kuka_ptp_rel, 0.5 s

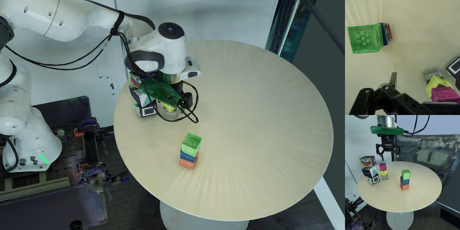R joints -6 -5 -3 -131 -2 126 -50, 500 -76 233, 0 0 -100, -69 72 0, 88. Camera 324 -791 1216, 14 56 -81, 97 -24 0

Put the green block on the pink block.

PTP_REL {A1 -2.75, A2 6.12, A3 -2.28, A4 4.87, A5 0.79, A6 1.22, A7 -7.00}
